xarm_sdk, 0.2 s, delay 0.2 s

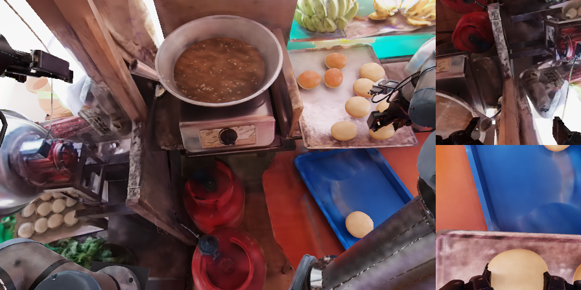R 536 -427 144, 0 0 -100, -17 99 0, 56. L 377 372 498, 46 1 -89, -3 100 0, 88. Camera 80 -1 842, 46 10 -88, 11 -99 -5
right.set_servo_cartesian([535.9, -427.3, 144.3, 179.8, -0.2, -170.3])
right.set_gripper_position(543)
left.set_servo_cartesian([377.4, 371.9, 497.7, -179.9, 27.4, -178.5])
left.set_gripper_position(850)

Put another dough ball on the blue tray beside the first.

right.set_servo_cartesian([537.3, -428.4, 203.3, 180.0, 0.0, -170.3])
right.set_gripper_position(542)
